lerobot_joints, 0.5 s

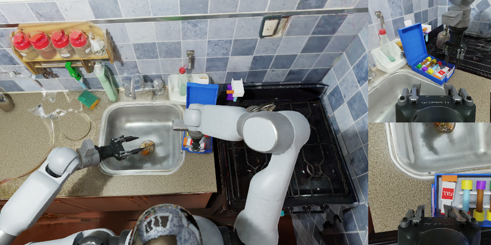R joints -109 -85 60 105 97 -35 -30, 406 -88 77, 0 -2 -100, 99 -15 0, 40. L joints 142 -9 -101 -127 -69 25 34, 388 152 196, 41 -77 -50, -88 -47 0, 52. Camera 21 -42 1143, 43 1 -90, -3 -100 -2
{"right_j1.pos": -109.5, "right_j2.pos": -84.6, "right_j3.pos": 59.7, "right_j4.pos": 104.8, "right_j5.pos": 97.5, "right_j6.pos": -35.2, "right_j7.pos": -30.3, "right_grip.pos": 40, "left_j1.pos": 142.5, "left_j2.pos": -8.9, "left_j3.pos": -100.7, "left_j4.pos": -127.0, "left_j5.pos": -68.7, "left_j6.pos": 24.7, "left_j7.pos": 34.5, "left_grip.pos": 51}

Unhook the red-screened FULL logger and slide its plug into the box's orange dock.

{"right_j1.pos": -114.9, "right_j2.pos": -83.5, "right_j3.pos": 59.2, "right_j4.pos": 99.4, "right_j5.pos": 96.2, "right_j6.pos": -30.6, "right_j7.pos": -29.8, "right_grip.pos": 40, "left_j1.pos": 142.5, "left_j2.pos": -8.9, "left_j3.pos": -100.7, "left_j4.pos": -127.0, "left_j5.pos": -68.7, "left_j6.pos": 24.7, "left_j7.pos": 34.5, "left_grip.pos": 51}
